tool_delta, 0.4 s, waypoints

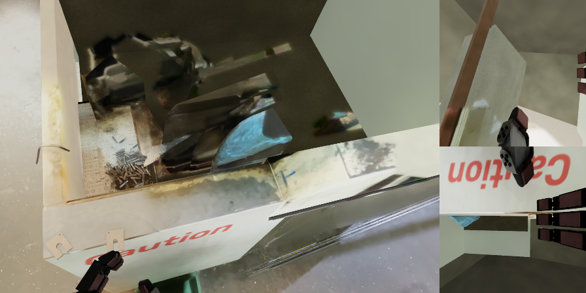R -84 729 85, -41 76 51, -55 -65 52, 61, tips -27 90 163, -24 152 178, -28 175 155, -26 195 128. L -599 613 -97, -22 61 76, 18 79 -58, 122, tips -34 -91 164, 69 -223 214, 64 -250 188, 61 -267 155. Camera 700, 12 86 49, 99 -14 0

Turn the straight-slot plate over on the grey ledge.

R498502502500500500499t500500500i500500500m500500500r500500500 Lt500500500i499500500m499500500r500500500
